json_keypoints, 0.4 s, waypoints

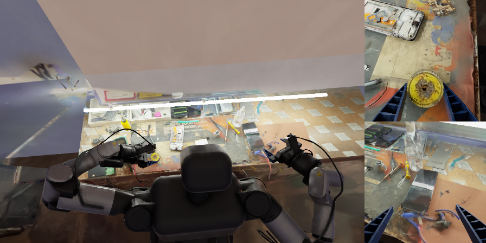R 239 -410 124, 74 31 -59, 39 -92 0, 101. L 273 180 12, 12 -67 -73, -98 -18 0, 50. Camera -122 40 1145, 46 -2 -89, -9 -100 -2
{"right": {"points": [149.5, -447.8, 194.8, 215.5, -354.5, 124.1, 262.2, -466.2, 123.9]}, "left": {"points": [258.2, 260.6, 99.1, 238.4, 173.6, 11.5, 307.5, 186.3, 11.5]}}

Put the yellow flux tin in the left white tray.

{"left": {"points": [257.1, 287.5, 154.9, 262.0, 200.1, 71.6, 289.7, 205.5, 72.3]}}
